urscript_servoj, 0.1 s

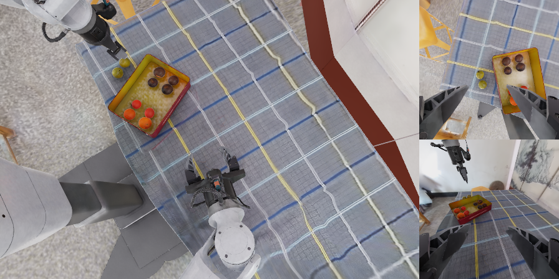R joints -80 -43 68 -97 25 11 56, 403 -98 184, 23 86 -46, 97 -26 0, 75. L joints 20 -6 -1 -120 -144 31 64, 332 324 170, 17 4 -98, 26 -97 0, 78. Camera 360 -189 878, 10 17 -98, 86 -51 0
servoj([-1.4040, -0.7488, 1.1794, -1.6968, 0.4343, 0.1919, 0.9721]) # right
rq_move(12) # right
servoj([0.3463, -0.0979, -0.0088, -2.0961, -2.5215, 0.5397, 1.1245]) # left
rq_move(2) # left

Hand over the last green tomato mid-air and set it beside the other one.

servoj([0.3441, -0.0961, -0.0108, -2.0950, -2.5231, 0.5402, 1.1250]) # left
rq_move(1) # left
